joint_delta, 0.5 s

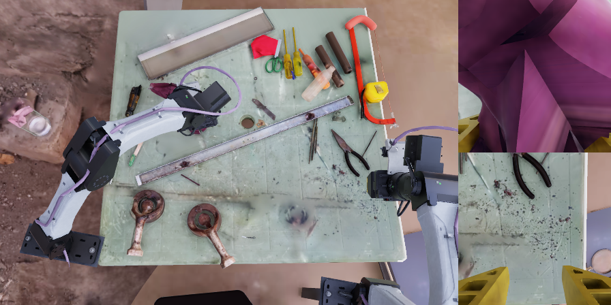R joints 3 74 66 -66 -1 -7, 266 -384 171, 28 2 -96, 16 -99 2, 39. L joints -40 136 108 -51 -21 -61, 420 119 24, 38 14 -92, 39 -92 2, 62. Camera -15 -58 1051, 32 6 -95, 17 -98 0

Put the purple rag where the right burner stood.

R357570589500441363501 L498480540429509502461
